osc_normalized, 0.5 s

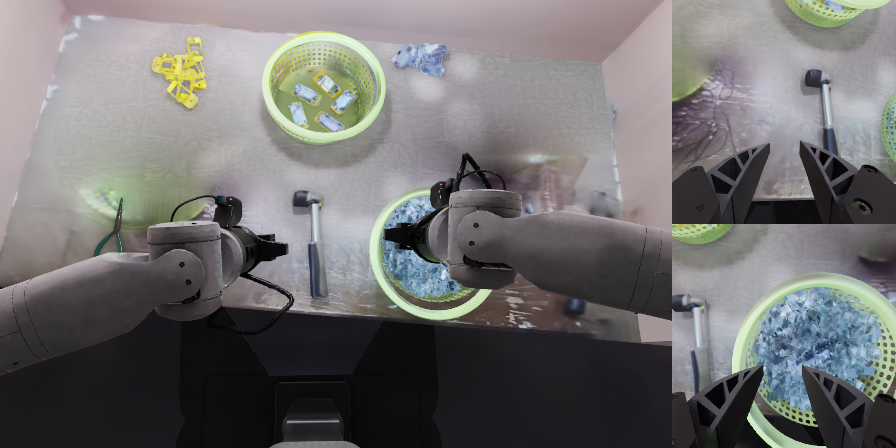R 330 -169 126, 23 7 -97, -5 -100 -8, 38. L 333 96 103, 32 -18 -93, -1 -98 19, 40. Camera 150 1 869, 27 -5 -96, -1 -100 4

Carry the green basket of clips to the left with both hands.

[-0.042, -0.129, -0.002, 0.028, -0.027, -0.017, 0.18, -0.034, -0.171, 0.022, -0.021, 0.007, 0.012, 0.14]
